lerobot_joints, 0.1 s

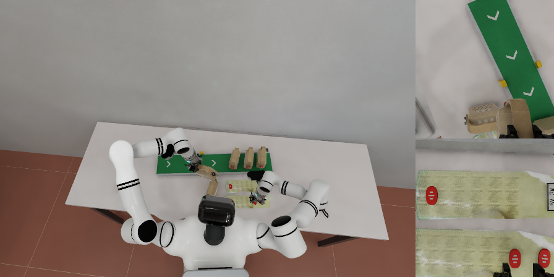R joints 37 80 -150 -98 56 66 59, 241 -238 44, 1 -3 -100, 7 -100 3, 35. L joints -96 -59 159 94 -110 -62 -135, 339 77 305, 12 -13 -98, 90 -41 16, 22. Camera -120 2 1398, 49 2 -87, 1 -100 -2
{"right_j1.pos": 37.0, "right_j2.pos": 79.8, "right_j3.pos": -149.8, "right_j4.pos": -98.2, "right_j5.pos": 55.6, "right_j6.pos": 65.7, "right_j7.pos": 59.4, "right_grip.pos": 56, "left_j1.pos": -96.3, "left_j2.pos": -58.9, "left_j3.pos": 158.7, "left_j4.pos": 94.0, "left_j5.pos": -109.6, "left_j6.pos": -62.4, "left_j7.pos": -134.9, "left_grip.pos": 35}

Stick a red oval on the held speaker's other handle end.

{"right_j1.pos": 37.1, "right_j2.pos": 80.8, "right_j3.pos": -150.0, "right_j4.pos": -96.0, "right_j5.pos": 55.6, "right_j6.pos": 64.8, "right_j7.pos": 58.4, "right_grip.pos": 56, "left_j1.pos": -96.3, "left_j2.pos": -58.9, "left_j3.pos": 158.7, "left_j4.pos": 94.0, "left_j5.pos": -109.6, "left_j6.pos": -62.4, "left_j7.pos": -134.9, "left_grip.pos": 0}
